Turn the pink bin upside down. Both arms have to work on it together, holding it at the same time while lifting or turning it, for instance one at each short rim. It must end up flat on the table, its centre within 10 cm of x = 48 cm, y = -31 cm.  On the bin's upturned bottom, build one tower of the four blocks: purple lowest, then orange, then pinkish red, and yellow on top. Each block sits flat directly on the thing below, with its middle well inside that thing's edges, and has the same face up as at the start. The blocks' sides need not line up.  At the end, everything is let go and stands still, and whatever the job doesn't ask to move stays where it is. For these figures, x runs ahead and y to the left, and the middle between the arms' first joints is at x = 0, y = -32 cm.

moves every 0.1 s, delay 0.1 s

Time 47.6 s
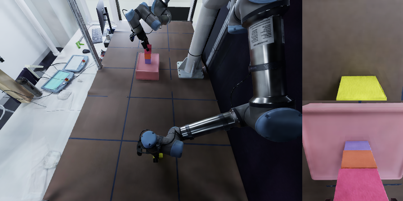C555 R494665513544590498506499600087 L509722295518598499502500600055

R499447499 L495467500500500500460
R499450499 L494460499
R499463499 L496467499
R499475499 L497477500
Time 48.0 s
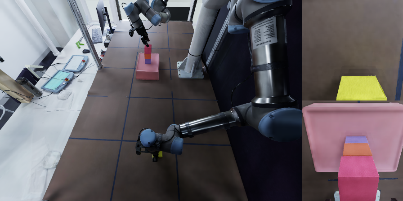C555 R494654513544590498506499600087 L508715296518598499503500600055

R499485499 L499486500
R499491499 L500493500
R499494499 L500496500
R499497499 L500497499
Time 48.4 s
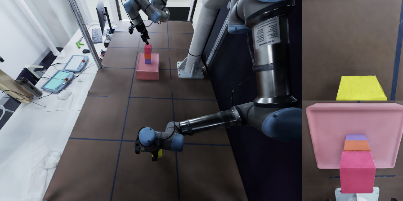C555 R493650513544590498506500600087 L507712296518598499503500600055

hold
hold
R500502500
R500503500
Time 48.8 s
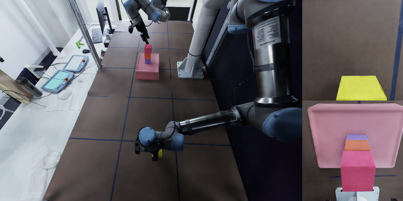C555 R493650512544590497506500600087 L507711295518598499502500600055

R500503500
R501503500
R501503501
R501502501
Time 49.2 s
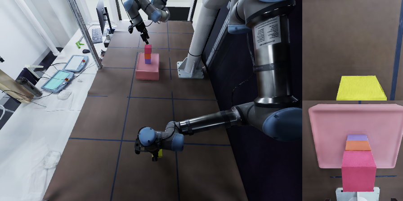C555 R493650512544590497506500600087 L507711295518598499502500600055

R501502501
hold
hold
hold
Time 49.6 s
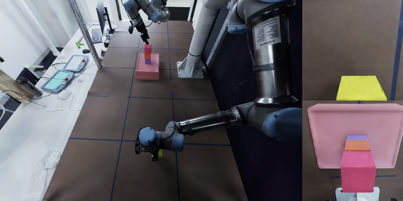C555 R493651513544590498506500600087 L507711295518598499502500600055

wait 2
R503499506 L499498508
R507499513 L499495515
R516498531 L498487534
R524498547 L498481550
R533497566 L497473569
R539497580 L496468584
